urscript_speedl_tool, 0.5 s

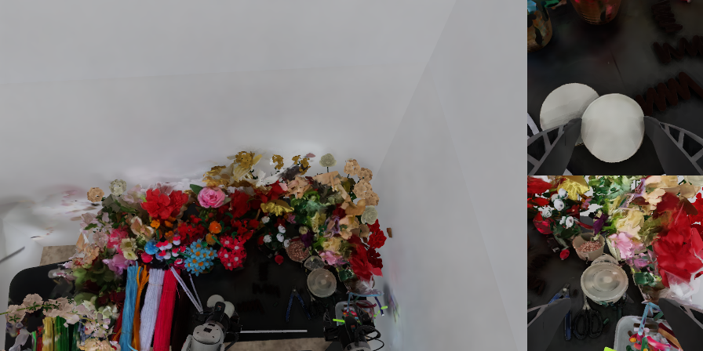R 203 1322 237, -13 58 80, 98 -3 18, 82. L -167 1445 259, 14 83 54, 96 1 -27, 58. Camera 1495, -2 88 47, 100 2 0

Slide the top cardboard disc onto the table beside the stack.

speedl(in_tool([0.000, 0.000, 0.000, 0.00, 0.00, 0.00]), a=5) # right
rq_move(0) # right
speedl(in_tool([-0.010, 0.018, 0.004, -0.02, 0.01, 0.04]), a=5) # left
rq_move(109) # left
